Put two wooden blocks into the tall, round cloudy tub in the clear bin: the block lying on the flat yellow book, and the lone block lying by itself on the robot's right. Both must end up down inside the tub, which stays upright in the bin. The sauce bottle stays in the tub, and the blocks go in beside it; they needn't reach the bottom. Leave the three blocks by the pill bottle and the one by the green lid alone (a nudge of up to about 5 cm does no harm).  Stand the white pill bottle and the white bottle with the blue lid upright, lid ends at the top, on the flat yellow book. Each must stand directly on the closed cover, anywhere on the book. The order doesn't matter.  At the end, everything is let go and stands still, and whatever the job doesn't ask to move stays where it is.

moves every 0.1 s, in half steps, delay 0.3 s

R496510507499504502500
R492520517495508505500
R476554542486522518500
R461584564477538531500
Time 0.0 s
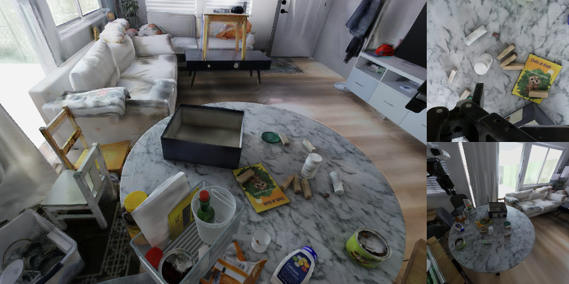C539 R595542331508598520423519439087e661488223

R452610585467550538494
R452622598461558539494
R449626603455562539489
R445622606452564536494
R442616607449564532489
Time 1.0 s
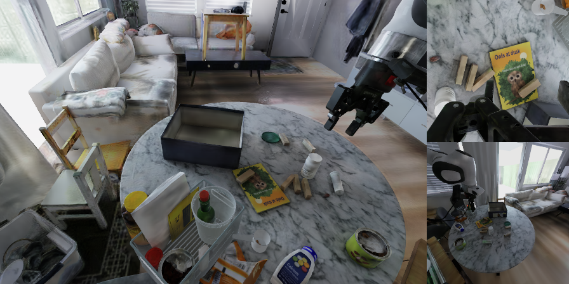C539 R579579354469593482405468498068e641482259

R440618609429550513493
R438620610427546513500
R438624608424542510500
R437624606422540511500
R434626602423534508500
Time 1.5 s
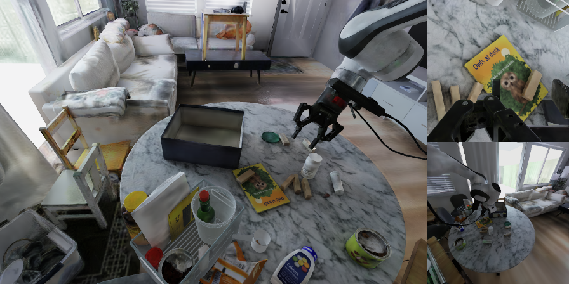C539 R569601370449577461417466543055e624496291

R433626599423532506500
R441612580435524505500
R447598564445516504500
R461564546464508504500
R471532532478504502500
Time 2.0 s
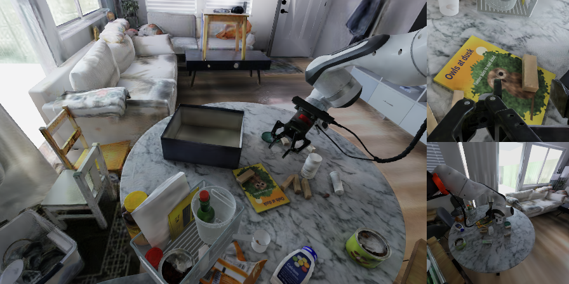C539 R559625385434552446432489572055e618524318

R483504523488502501500
R490484517492502502500
R493478514494502502500
R497478511495502503500
R500484506493502504500
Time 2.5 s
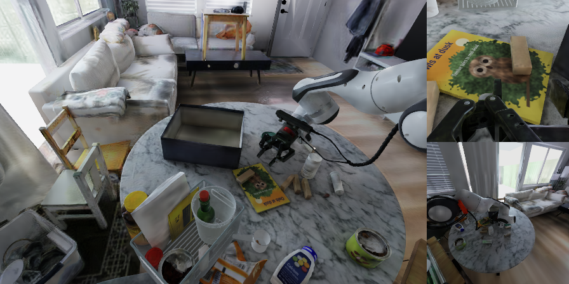C539 R554636389432545441434499575055e619545327

R501486504492502502500
R501492504494502502500
R499496504
R499498502
hold
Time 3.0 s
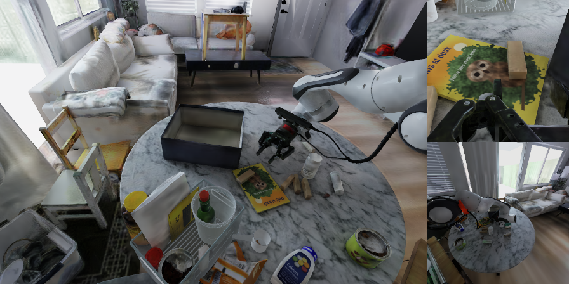C539 R554634390432543441435500576055e619546328

hold
hold
hold
hold
R496504493
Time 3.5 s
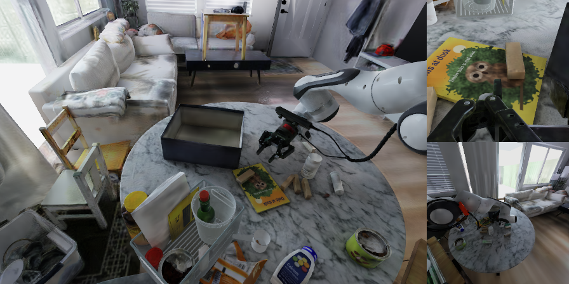C539 R554634390431542441435501576055e620547328

R492506486
R476516471
R459528457
R446540446
R441548443
R449546447
R461540456506500500500
R476526473506500500500
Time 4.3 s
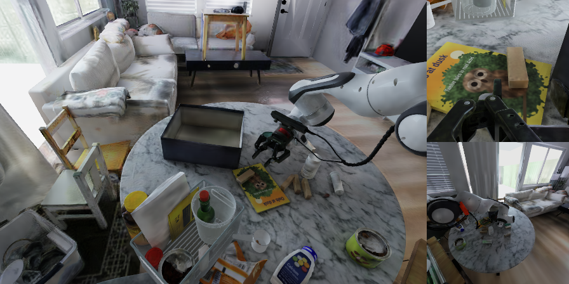C539 R547638385432540439435502576055e617548327

R489516489506502500500
R497510497506502500500
R500508500508502500500
R502508499506502500500
R501508498506502500500
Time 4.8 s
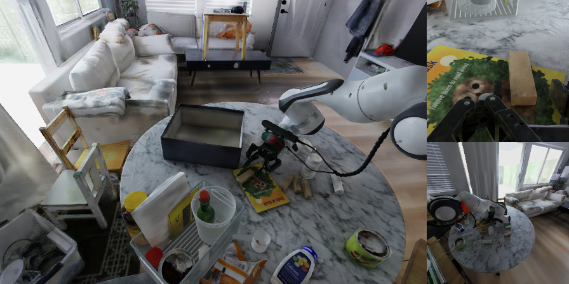C539 R541642380432540439434503575055e614548326

R501508498506502500500
R501508498506502500500
R503506495506500500500
R500502494
R500496494
R499494496
R499494498
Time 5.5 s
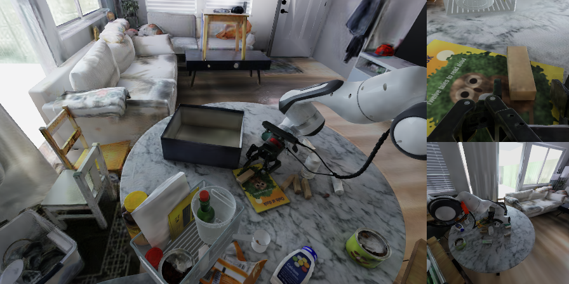C539 R541644380431541440435501576055e614547326

R502496499
hold
R504502499
R504504501
R502504501
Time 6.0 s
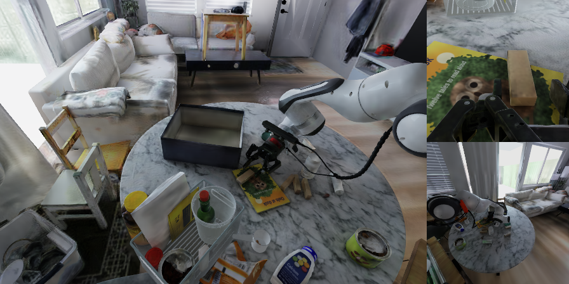C539 R541643380431542441435500576055e613546325

R502504501
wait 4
R500502500500500500460
R500502500500500500460
R500502500500500500460
R500502500500500500460
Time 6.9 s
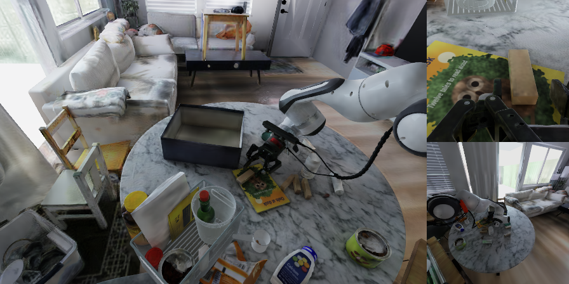C539 R541643379431542441435500576051e613545325

R500502500500500500468
R500502500500500500476
R500502500500500500476
R500502500500500500476
hold
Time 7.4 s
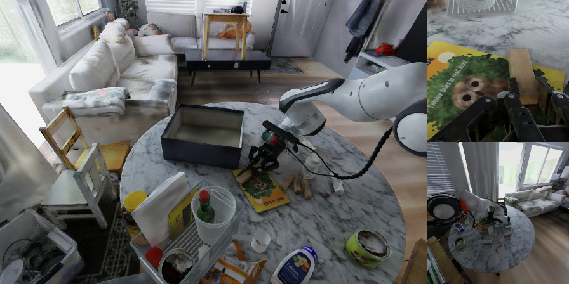C539 R541643379431542441435500576025e613544325

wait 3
R500488500
R499474498
R491430484513496501490
R483386469524490504490
R473352445543482505490
R469336423557476505490
R467344401569470504490
R471356386573466503490
R477374376577460502490
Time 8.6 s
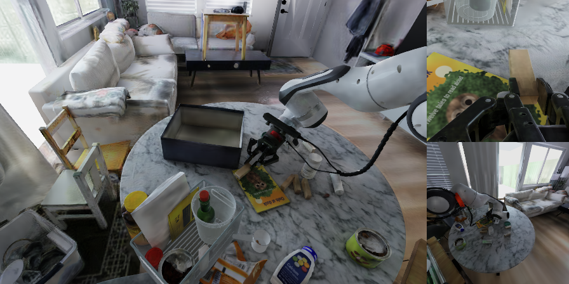C539 R536629378433549444430485570025e612531318

R481388375577454502490
R484400378577450500490
R483406382577446500490
R480414385576442496490
R478418388575438494490
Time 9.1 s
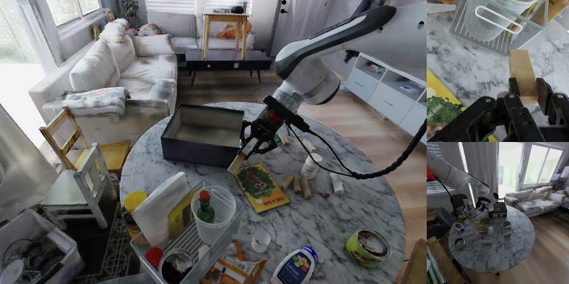C539 R526606362445571457417456535025e610503296

R475426391572434491490
R473432393572432489490
R473442398569430486490
R472450402566428484490
R471466406561426480490
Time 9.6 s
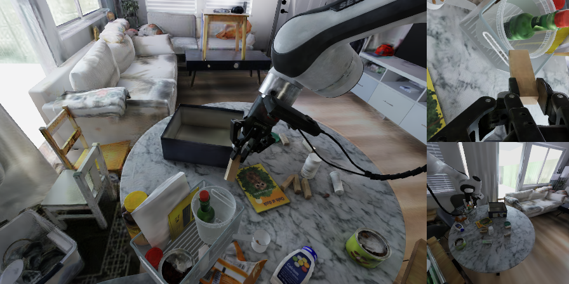C539 R518593343462589477413457478025e616489275

R470480411558426476490
R477510430546440479490
R482534449535454482490
R493536475520474490490
R498530494511488495490
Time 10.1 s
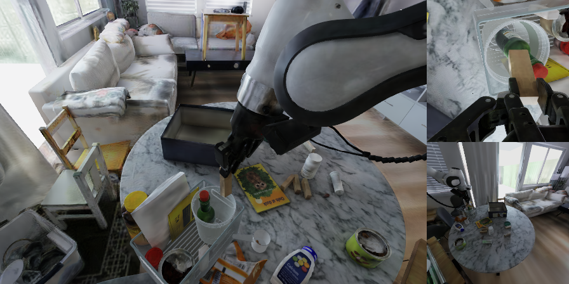C539 R511588325480598500432486428025e619485265

R500516506506496498490
R498504509
R498498507
R498494507
R498494507
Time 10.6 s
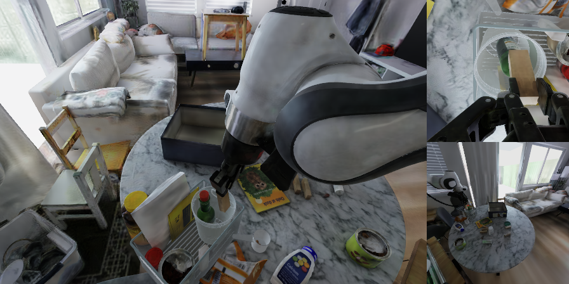C539 R510594321484599505440494420025e618485264

R498494507
R497496505
R499496502
R499496502
R499496502
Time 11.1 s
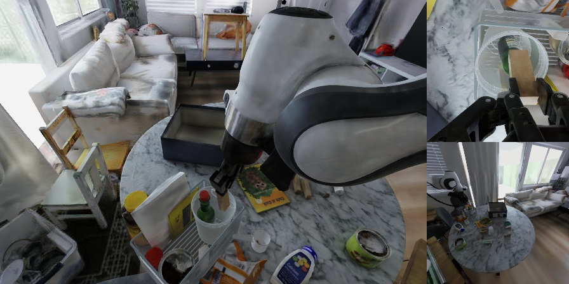C539 R510594321484599506441495420025e617485264

hold
hold
hold
hold
hold
